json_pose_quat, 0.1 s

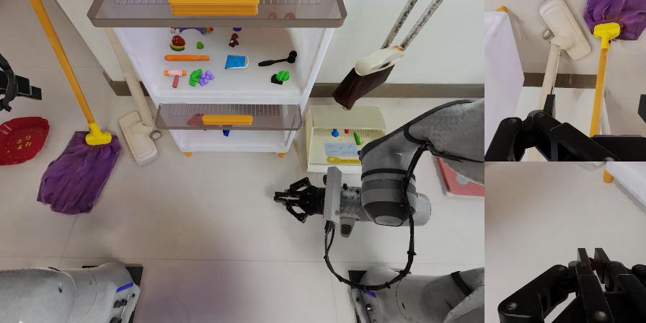R 256 -101 69, 20 88 -43, 97 -22 0, 15. L 352 442 393, 47 -1 -88, -2 100 -2, 89. Camera 66 3 711, 43 1 -90, 2 -100 -1
{"right": {"position": [0.256, -0.101, 0.069], "rotation": [0.331, -0.662, -0.529, -0.417], "gripper": 0.015}, "left": {"position": [0.352, 0.442, 0.393], "rotation": [0.244, -0.011, 0.970, -0.007], "gripper": 0.089}}

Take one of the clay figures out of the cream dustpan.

{"right": {"position": [0.255, -0.053, 0.064], "rotation": [0.332, -0.660, -0.538, -0.406], "gripper": 0.000}}
